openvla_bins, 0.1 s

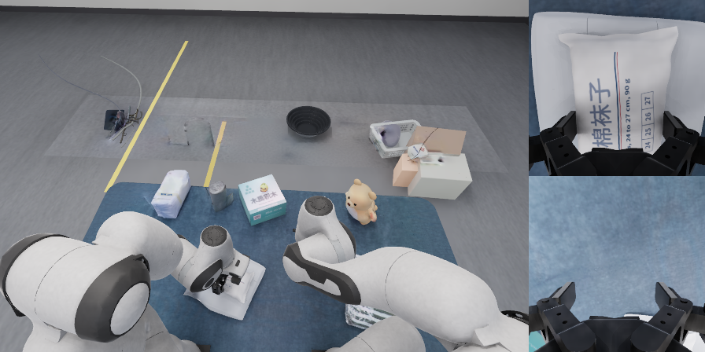R 134 279 947, 0 63 78, -34 73 -59, 85. L -136 368 1016, 0 63 78, -36 72 -59, 85. Camera 1072, 0 -63 -78

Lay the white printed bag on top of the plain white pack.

128 128 128 128 128 128 255 127 119 118 128 128 128 255
